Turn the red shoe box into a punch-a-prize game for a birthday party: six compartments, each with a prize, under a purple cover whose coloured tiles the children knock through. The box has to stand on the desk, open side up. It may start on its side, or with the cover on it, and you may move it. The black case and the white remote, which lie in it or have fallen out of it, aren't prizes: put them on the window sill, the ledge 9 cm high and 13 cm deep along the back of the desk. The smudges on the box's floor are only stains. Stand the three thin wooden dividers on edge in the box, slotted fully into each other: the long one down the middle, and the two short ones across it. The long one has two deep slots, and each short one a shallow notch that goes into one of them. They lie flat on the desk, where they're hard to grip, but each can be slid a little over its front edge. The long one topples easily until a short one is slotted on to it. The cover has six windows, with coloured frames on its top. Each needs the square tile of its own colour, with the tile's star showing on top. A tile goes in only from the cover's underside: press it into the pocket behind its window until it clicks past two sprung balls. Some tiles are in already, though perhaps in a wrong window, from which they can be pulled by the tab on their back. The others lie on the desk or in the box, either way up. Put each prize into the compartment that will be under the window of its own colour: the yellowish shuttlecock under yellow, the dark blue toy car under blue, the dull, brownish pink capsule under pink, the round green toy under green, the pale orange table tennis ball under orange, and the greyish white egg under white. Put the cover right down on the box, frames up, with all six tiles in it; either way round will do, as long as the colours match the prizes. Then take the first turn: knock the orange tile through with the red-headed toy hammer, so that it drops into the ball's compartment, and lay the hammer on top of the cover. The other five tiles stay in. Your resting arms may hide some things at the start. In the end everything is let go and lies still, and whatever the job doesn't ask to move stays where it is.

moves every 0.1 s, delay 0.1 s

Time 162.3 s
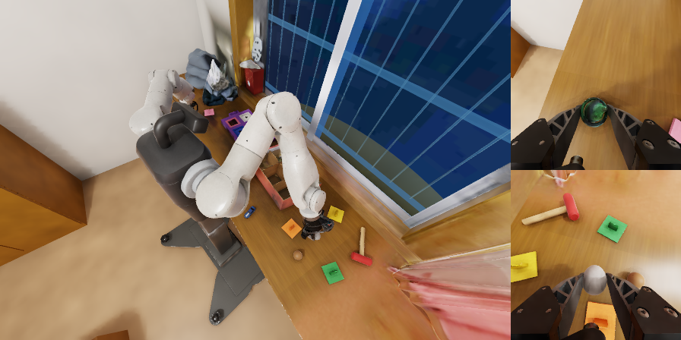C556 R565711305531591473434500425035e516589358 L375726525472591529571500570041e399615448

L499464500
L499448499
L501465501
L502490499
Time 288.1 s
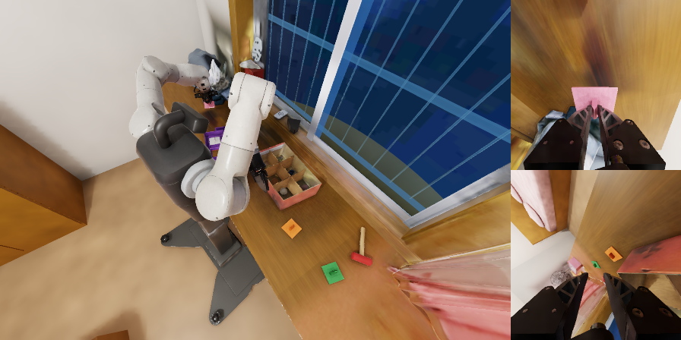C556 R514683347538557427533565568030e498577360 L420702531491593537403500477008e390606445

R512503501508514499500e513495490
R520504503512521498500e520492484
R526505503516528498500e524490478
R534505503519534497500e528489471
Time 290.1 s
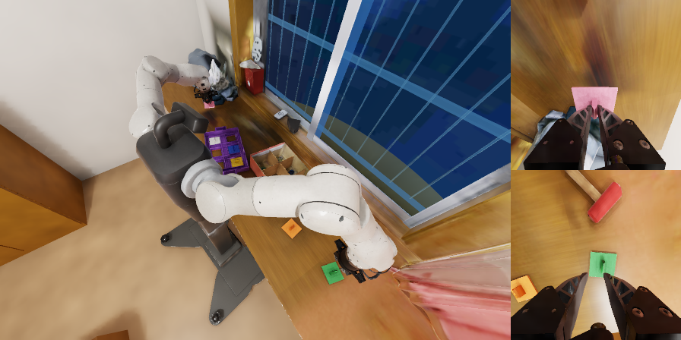C556 R581710275500600501533501406030e535584286 L420702531491593537403500477008e390606445

R499503489499504500500e500503496
R501500497
hold
hold
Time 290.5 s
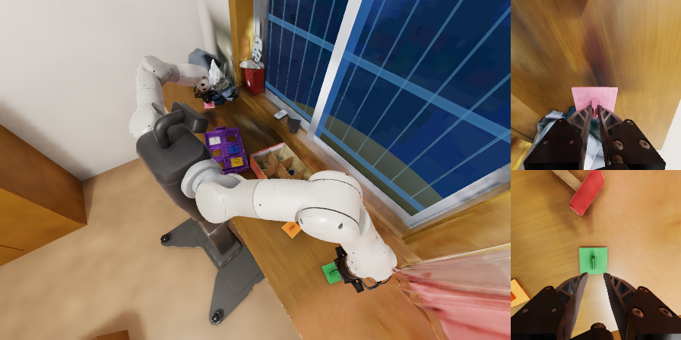C556 R580712270500600500528500404030e536586283 L420702531491593537403500477008e390606445

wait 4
R501506502
R501512503
R501515503500499500500
R502515503
R502514503
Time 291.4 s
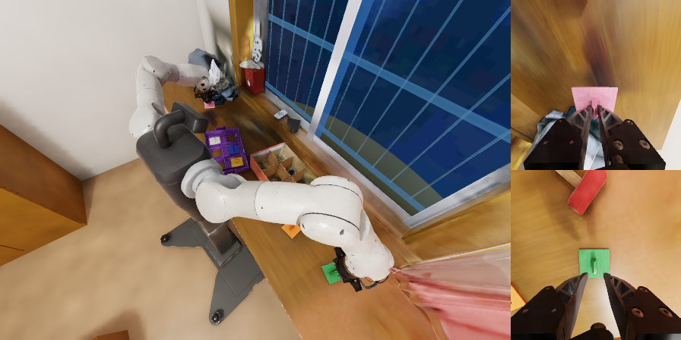C556 R581716271500600500528500404030e537589282 L420702531491593537403500477008e390606445

R501515502
R501515501
R500515500
R500515500
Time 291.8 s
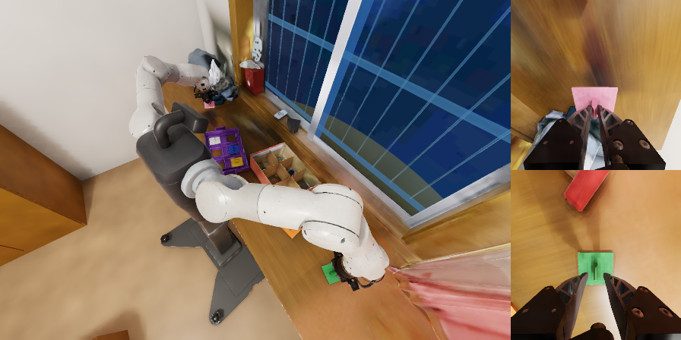C556 R581723272500600500528500404030e539594281 L420702531491593537403500477008e390606445

R500515500
R500511500500499500500
R501505500500499500470
R501501500500499500470
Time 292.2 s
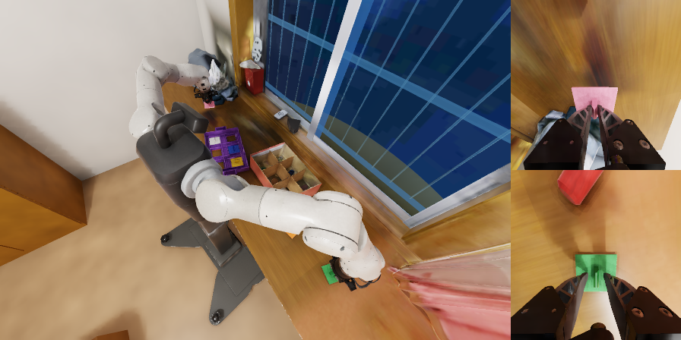C556 R581727272500600500529500404023e539597279 L420702531491593537403500477008e390606445

R500500500500499500483
R499500500500500500493
R499500500500500500493
R499500500500500500493
R499497501
R499495501
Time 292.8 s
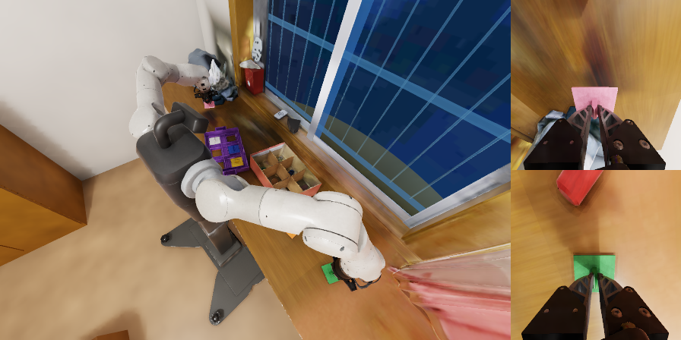C556 R581727272500600500529500404007e539597280 L420702531491593537403500477008e390606445

R500490501
R499487501
R499487501
R499488501
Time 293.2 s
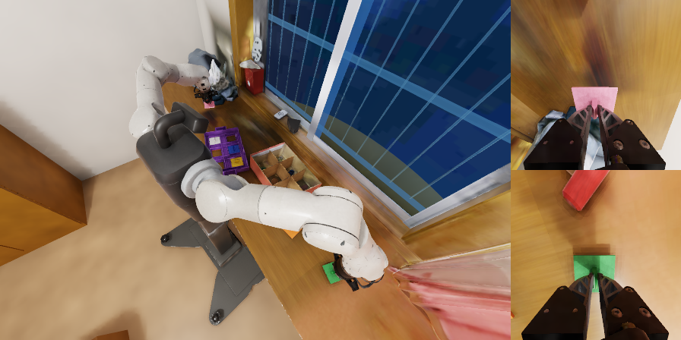C556 R582722272500600500529500404007e538593281 L420702531491593537403500477008e390606445

R499486501
R499485501
R499485500
R498486500
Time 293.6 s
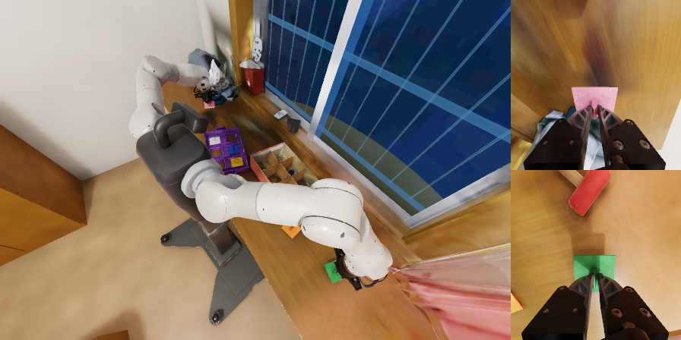C556 R582717272500600500529500404007e537589282 L420702531491593537403500477008e390606445

R499485501
R499485501
R499485501
R498491500
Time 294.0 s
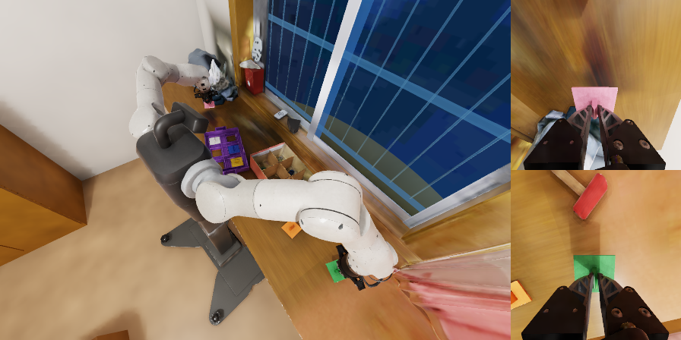C556 R582711272500600500529500404007e536585284 L420702531491593537403500477008e390606445

R499497501
hold
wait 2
R500499504500498500493e500499502
R502496514501495500493e500497505
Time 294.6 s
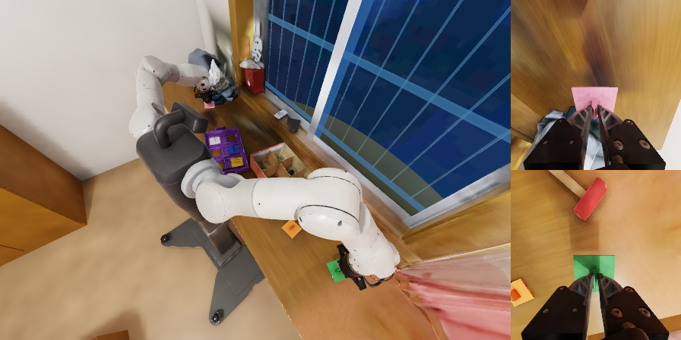C556 R582710272500600500529500404007e535584285 L420702531491593537403500477008e390606445

R505492527502490500493e500495509
R507488542503485500493e500492514
R506485555504480501493e499491518
R502482565504475502493e499489522
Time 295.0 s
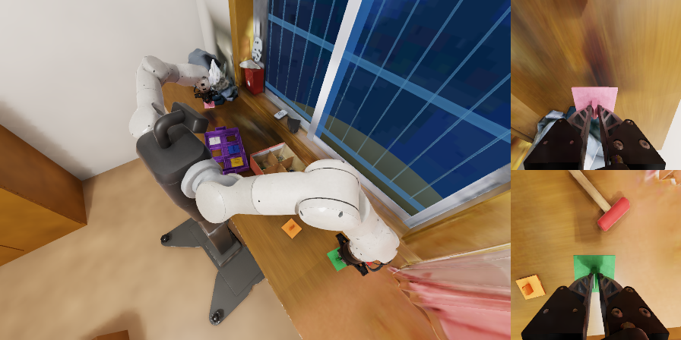C556 R584706285500600504545503411008e535581289 L420702531491593537403500477008e390606445

R497480573503471502493e498488527
R488479580503467503493e496487531
R478479583501464505493e495488534
R468481582499461506493e494489536
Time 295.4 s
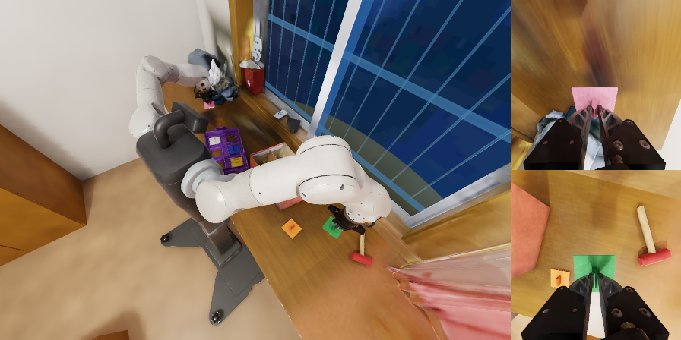C556 R581697315493600506578509438008e533576300 L420702531491593537403500477008e390606445

R458483579498459506493e492490538
R447485572496458507493e489491540
R440488564493456508493e487493542
R435490554490455507493e486496543
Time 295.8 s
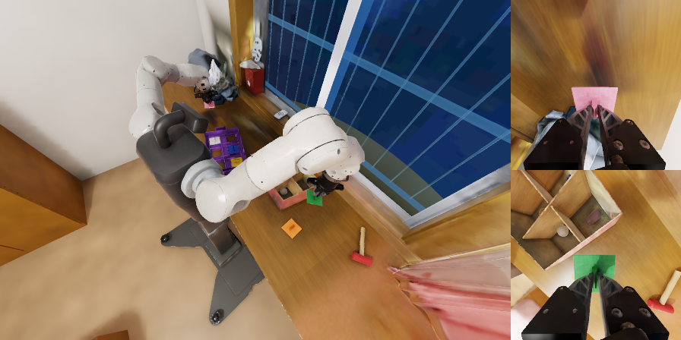C556 R564690345484598494598516491008e529572315 L420702531491593537403500477008e390606445

R433493544489455507493e484497542
R432494535488456506493e482500541
R435496526487458505493e481502539
R437496519486459504493e480504537
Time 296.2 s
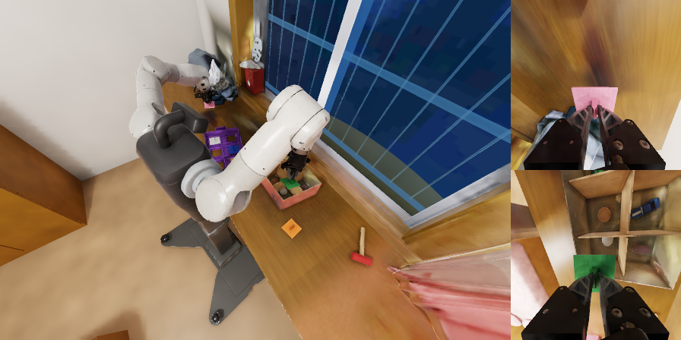C556 R538686361488594468584527547008e522571332 L420702531491593537403500477008e390606445

R443497513487460503493e480505534
R447497510488462502493e480506531
R453497506489466501493e480507528
R458497504490469501493e481507524
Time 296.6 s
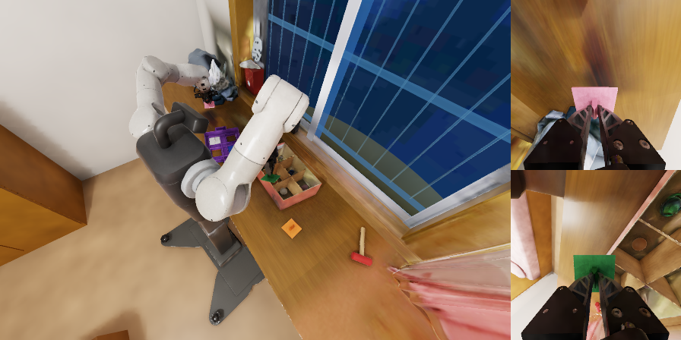C556 R514684367512585448543542580008e513573346 L420702531491593537403500477008e390606445

R464498503492473500493e483507521
R469498503494477500493e485507517
R476498501495481500493e488505513
R483499501496486500493e491504510
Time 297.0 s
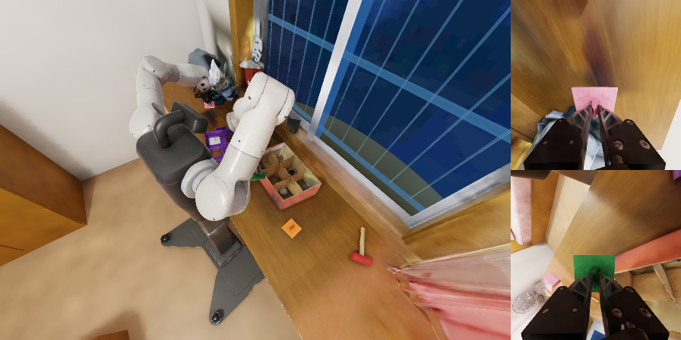C556 R503683368529580447518550585008e508575353 L420702531491593537403500477008e390606445

R489500500498492500493e495503506
R495501500499497500493e499502502
hold
hold
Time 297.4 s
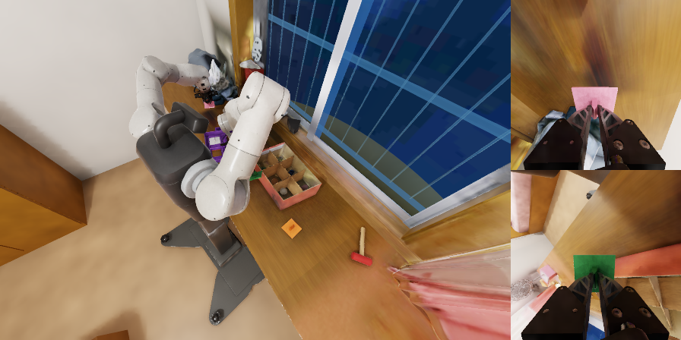C556 R499682368534579448510552585008e506576355 L420702531491593537403500477008e390606445

hold
hold
R498503503501499501493e502503501
R492512513503495503493e505512507
R482524526506491505493e508524515
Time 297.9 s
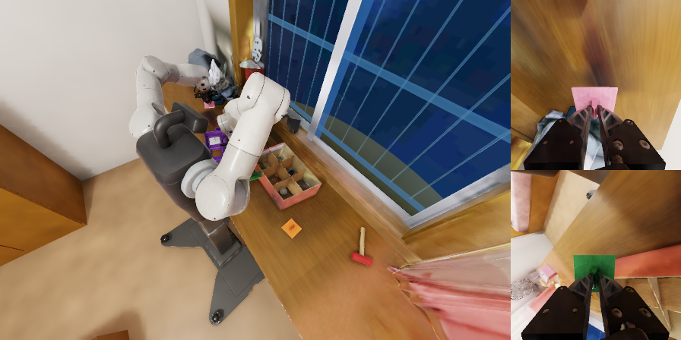C556 R499684369534579450508551586008e506578357 L420702531491593537403500477008e390606445

R469534536508488508493e510537521
R456541543510487512493e510547524
R443543548513489515493e509555523
R434541550515491517493e506560521
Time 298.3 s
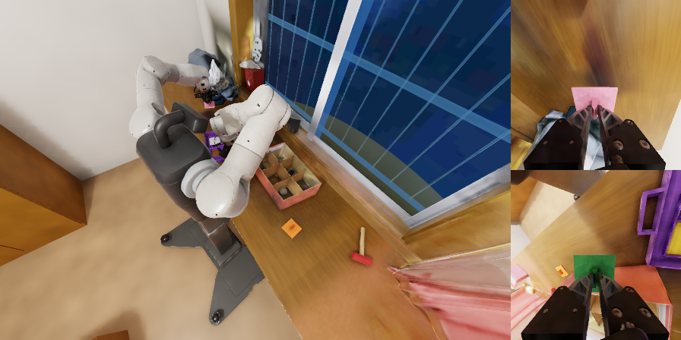C556 R483699388530590470485536592008e510595365 L420702531491593537403500477008e390606445

R428536548515494518493e502563517
R429529544514497518493e498561513
R435522539513500517493e495556508
R446515532511503514493e493548504
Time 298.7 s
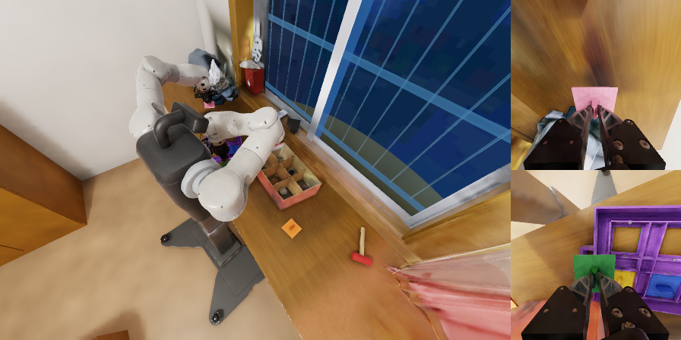C556 R460711405512599490474513596007e510615370 L420702531491593537403500477008e390606445

R460510523508504511493e494537501
R476506514504503507493e496522500
R490502506501501503493e498509500
R497500502
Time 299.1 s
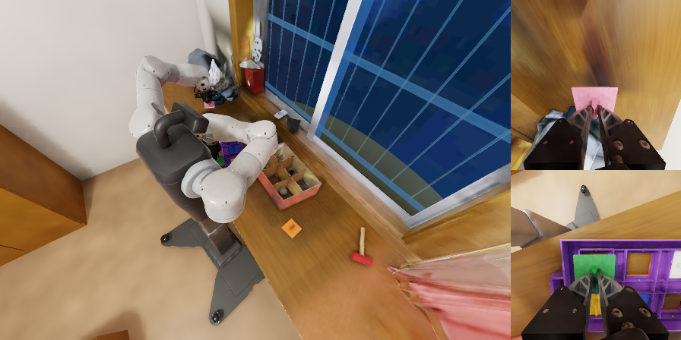C556 R446714413500600499477501597007e508629371 L420702531491593537403500477008e390606445

hold
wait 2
R500505500
R501509500
R501512500
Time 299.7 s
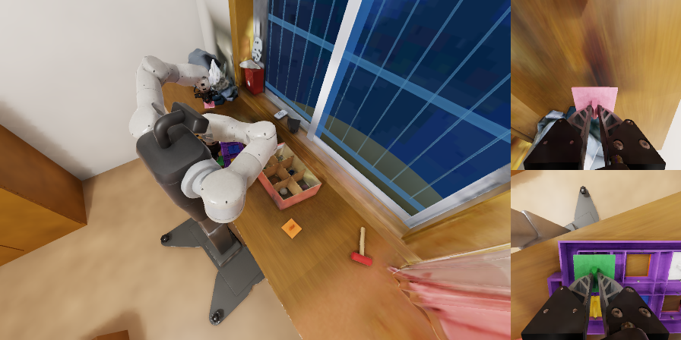C556 R446716414499600499477500597008e507630371 L420702531491593537403500477008e390606445

R501511501
R501510501
R502509501
R501507500
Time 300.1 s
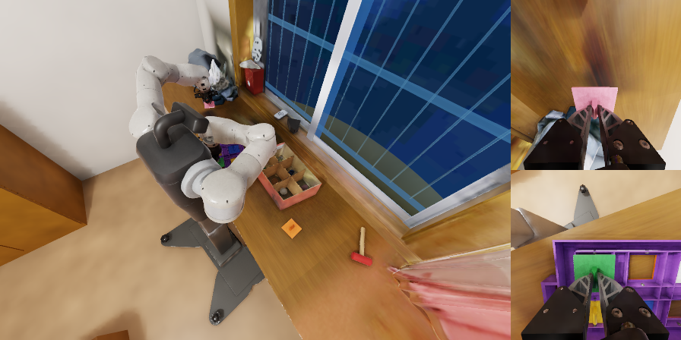C556 R446719414499600499477500597008e507632371 L420702531491593537403500477008e390606445

R501507500
R500506500
R501506500
R500506501e501508498
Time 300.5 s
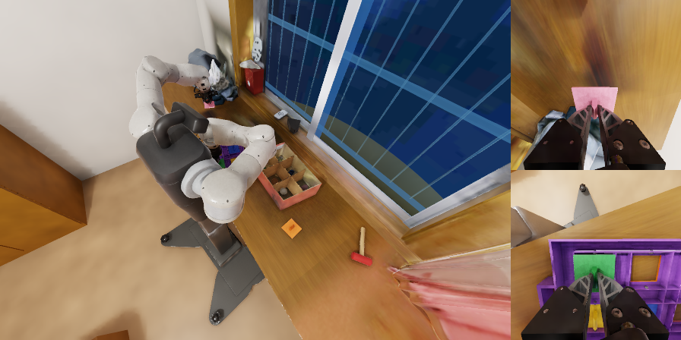C556 R446722414499600499477500597008e506634371 L420702531491593537403500477008e390606445

R501506501e501509498
R499505499
R501503499
R501504500
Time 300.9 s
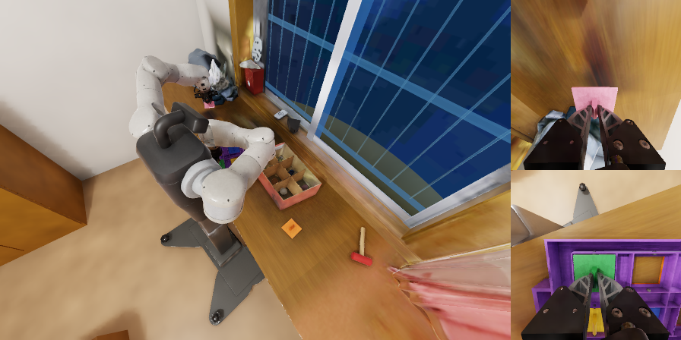C556 R446723414499600499476500597008e506636370 L420702531491593537403500477008e390606445

R501505500
R501506500
R501506499
R501505499
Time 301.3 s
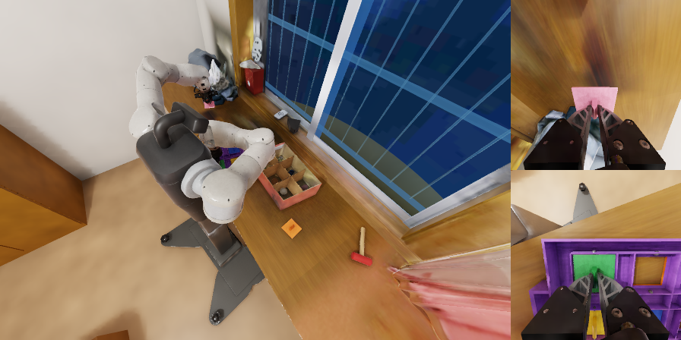C556 R446725414499600499477500597008e506637370 L420702531491593537403500477008e390606445

R501505500
R501505500e501508497
R500503500e501507497
R500503500
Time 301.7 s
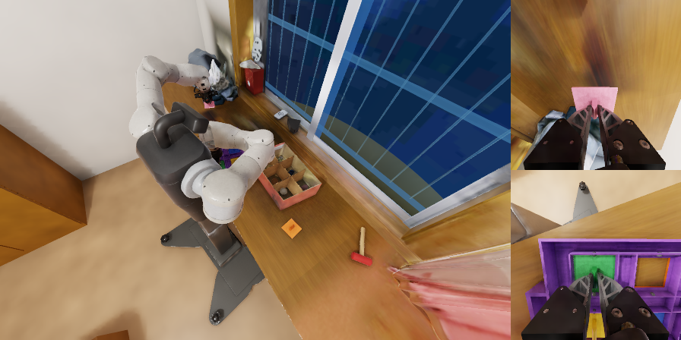C556 R446726414499600500476500597007e506638370 L420702531491593537403500477008e390606445

R501503500
R501503499
R501503499
R501503499
R501503500
R501503500
R501503499
R501503499
R501503499
R501503499
R501503500
R501501500500500500523
R501500499500500500523
R501494499500500500518
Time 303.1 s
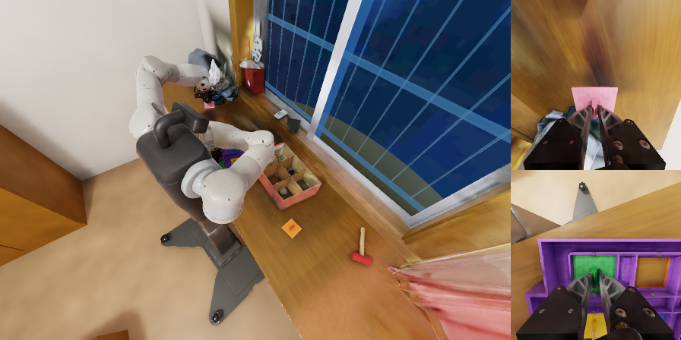C556 R446726414499600499476500597027e506639370 L420702531491593537403500477008e390606445

R501488500
R500484500
R500485500
R500485500
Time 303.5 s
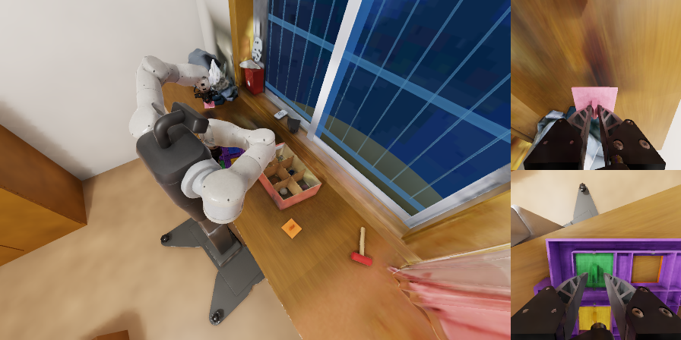C556 R446722414499600499476500597029e507637370 L420702531491593537403500477008e390606445

R501484500
R501484499
R500484499
R500485500
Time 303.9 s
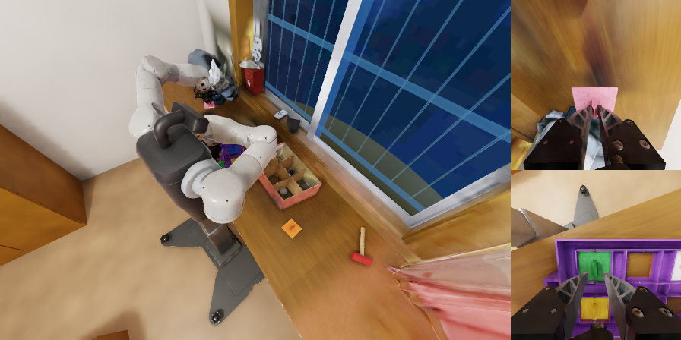C556 R446716414499600499476500597029e508633370 L420702531491593537403500477008e390606445

R500486500
R501492500
R501497499e501492501
R501499499e501493501
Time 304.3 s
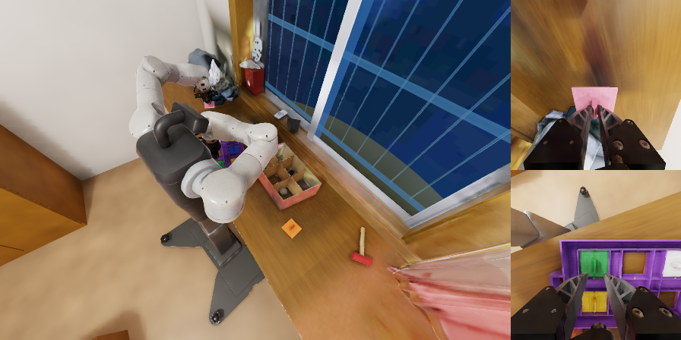C556 R446712414499600499477500597029e508631371 L420702531491593537403500477008e390606445

hold
hold
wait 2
R503501501502499499500e501498500
R513502508505497495500e502492500
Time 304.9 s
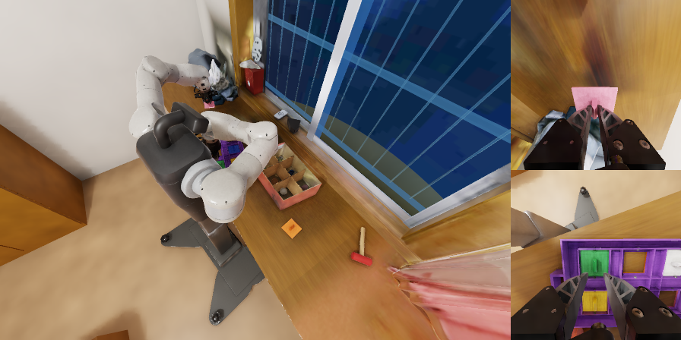C556 R446712414499600500476500597029e509628371 L420702531491593537403500477008e390606445

R529504517509494490500e502483501
R544503526513490486500e503473500
R557499531515487481500e503465499
R571492536516485478500e501458498
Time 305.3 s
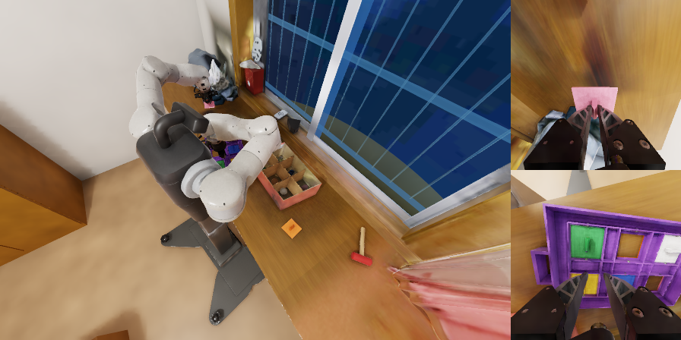C556 R462713424516597518462489592029e509618370 L420702531491593537403500477008e390606445

R580484539516483475500e499451495
R591474538515482473500e497447491
R596462534512481472500e494443487
R602450527509482472500e491441482
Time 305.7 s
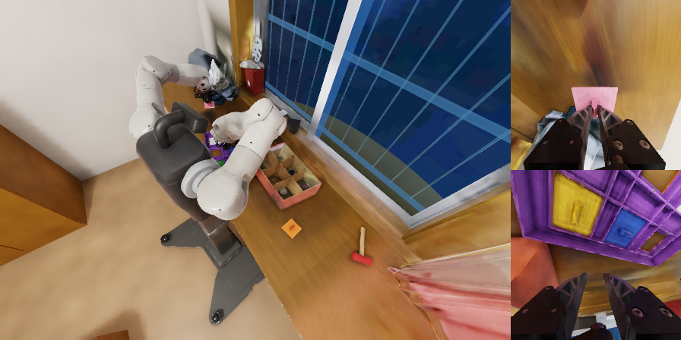C556 R495704440538580545435489575029e508599367 L420702531491593537403500477008e390606445

R605439518507484472500e486441477
R606429505504487473500e482442473
R603421493501490476500e479445469
R598415481499494479500e476449465
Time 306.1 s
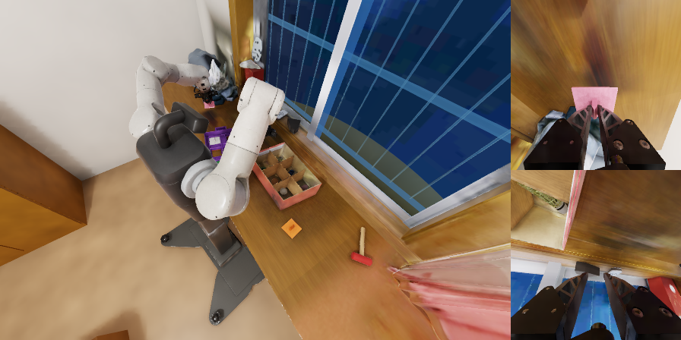C556 R530682444551563559421508560029e503579359 L420702531491593537403500477008e390606445

R590412469499498481500e474455464
R579413459499500484500e472461463
R567417452499502488500e472468463
R555424450500504491500e473474465
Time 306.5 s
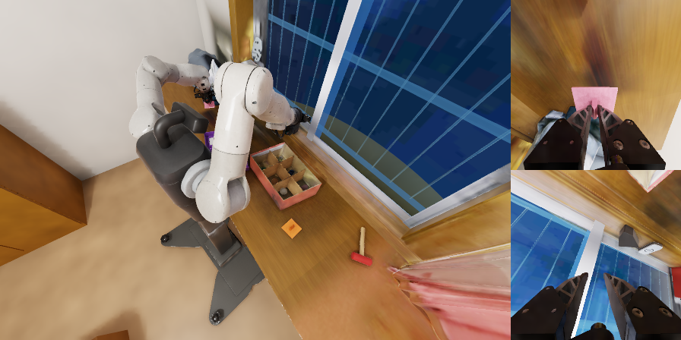C556 R563649432561551560422528556029e493562345 L420702531491593537403500477008e390606445

R542435452501505494500e476480469
R530448457502505496500e480486474
R521462466502504497500e485490481
R511478479e491495488
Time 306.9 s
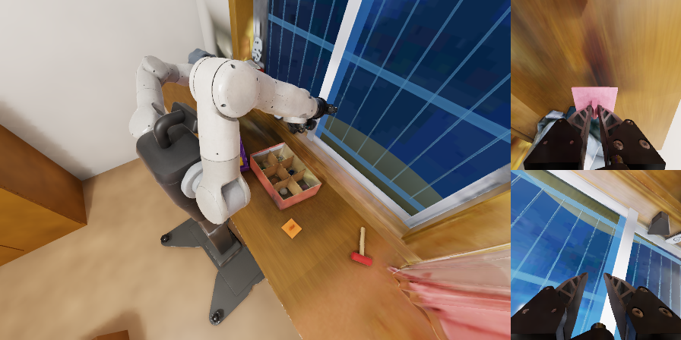C556 R579625414568546557427533561029e484555334 L420702531491593537403500477008e390606445

R504491491e497498495
R501498498
hold
hold
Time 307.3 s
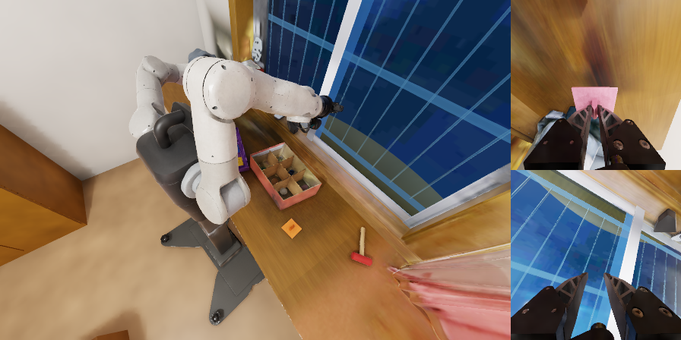C556 R581621410569545556429533562029e484554332 L420702531491593537403500477008e390606445

hold
R503515492498500503500e506501501
R510553470495502510500e520504506
R512602438490505518500e538511512
R501641404485508526500e552519517
R495594432489506518500e534514511
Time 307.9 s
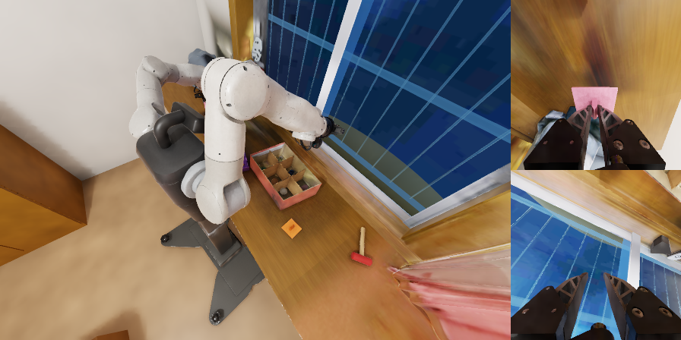C556 R583655389559565547425524562029e494557335 L420702531491593537403500477008e390606445

R478595417488508521500e537519511
R454613388487510528500e550530513
R460587409488509522500e538524510
R449566414489509520500e533526508
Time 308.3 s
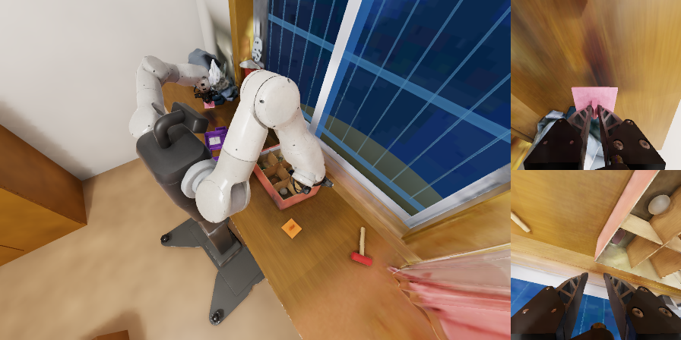C556 R573689358542585531426512567029e509565339 L420702531491593537403500477008e390606445

R431563404490510523500e538533507
R445545425491509518500e527525504
R458524448494507513500e519519502
R466516462496505509500e515516501
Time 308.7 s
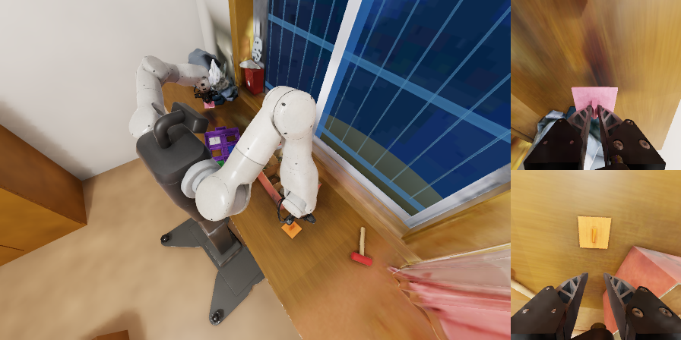C556 R552709328522596518432502574029e520575341 L420702531491593537403500477008e390606445

R476511473496503506500e509510501
R494503494
hold
hold
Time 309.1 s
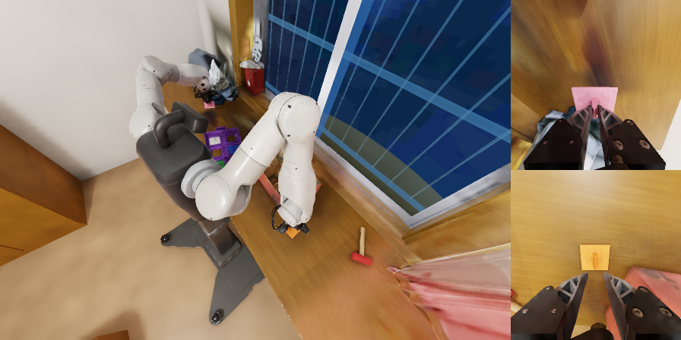C556 R545712320516598513435500576029e524578342 L420702531491593537403500477008e390606445

hold
R501506500
R501512500
R501515500
R501515500
R501514499
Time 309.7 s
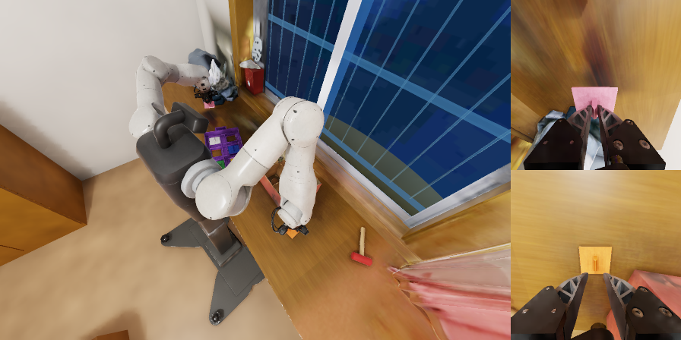C556 R545716320516598513435500576029e527582342 L420702531491593537403500477008e390606445

R500514500
R500515500
R500515501
R501515500
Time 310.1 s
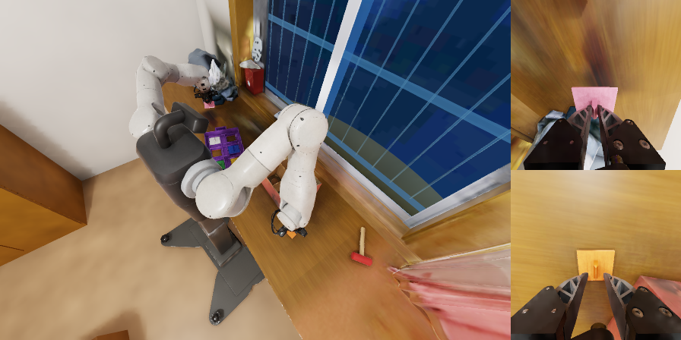C556 R545723320516598513435500576029e531588342 L420702531491593537403500477008e390606445

R501515500
R500511500
R500505501500500500470
R501501501500500500470
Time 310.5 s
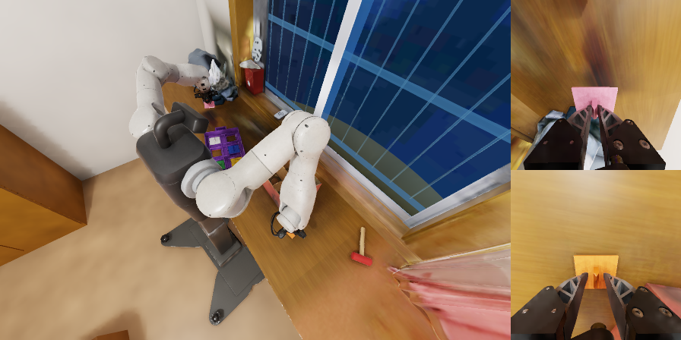C556 R545727320515598513434500575017e533592342 L420702531491593537403500477008e390606445

R501500500500500499483
R501500500500500499493
R500500500500500500493
R500500500500501500493
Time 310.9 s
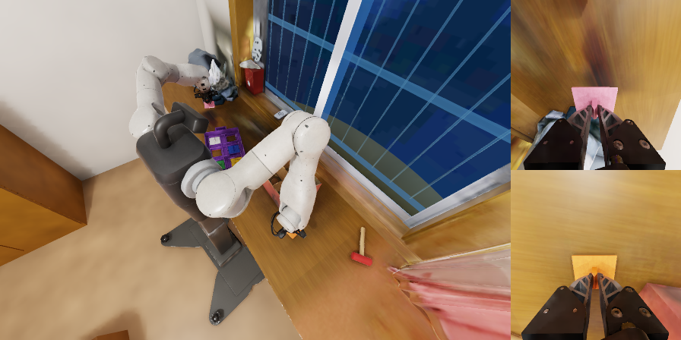C556 R545727320516598514434500575007e533592342 L420702531491593537403500477008e390606445

R500498500
R500495500
R500489500
R500485500
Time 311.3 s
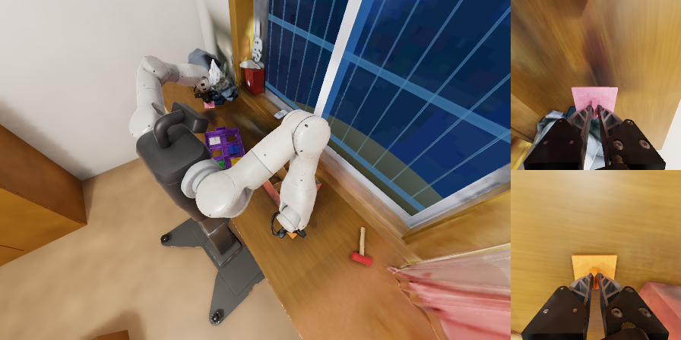C556 R545726320516598514435500576007e533591341 L420702531491593537403500477008e390606445

R500486500
R500487500
R499486500
R500484501
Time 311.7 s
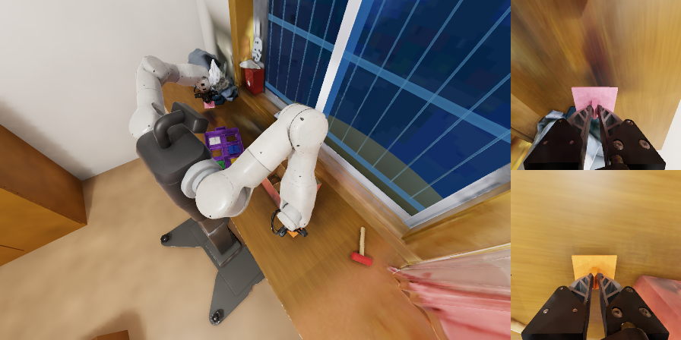C556 R545720320516598514435500576008e529585341 L420702531491593537403500477008e390606445

R500484501
R500484501
R500484500
R500484500
